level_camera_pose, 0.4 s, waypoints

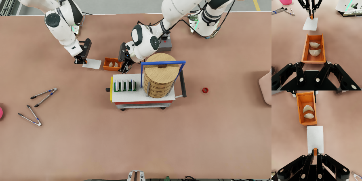R -362 862 534, 7 100 0, -17 1 -99, 14. L -128 918 529, -61 79 7, 11 0 99, 75. Camera 933, -2 94 35, 100 2 0
R410715383507600500483501401014 L468730382439579507511500599075

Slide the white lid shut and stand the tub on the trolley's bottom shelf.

R410714388507600498475500403000 L468730382439579507511500599035
